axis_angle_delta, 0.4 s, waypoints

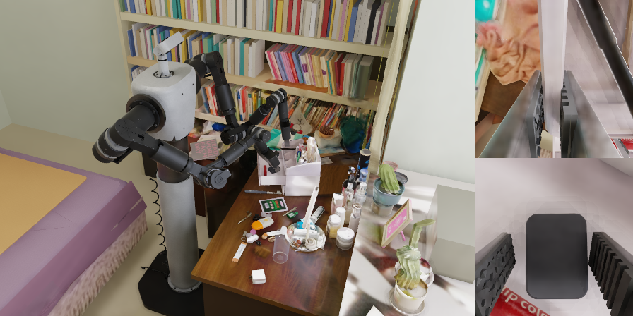R 459 207 92, 30 36 -88, 77 -64 0, 50. L 488 331 164, 15 5 -99, 34 -94 1, 9. Camera 870 -1472 1320, -28 78 -56, 94 34 0

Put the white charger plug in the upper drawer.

right position: -1.1 -1.2 6.3; rotation: -0.35 -0.48 -0.81 0.4; gripper: 4.9
left position: 0.0 0.0 0.0; rotation: 0.02 0.78 0.63 0.1; gripper: 0.0
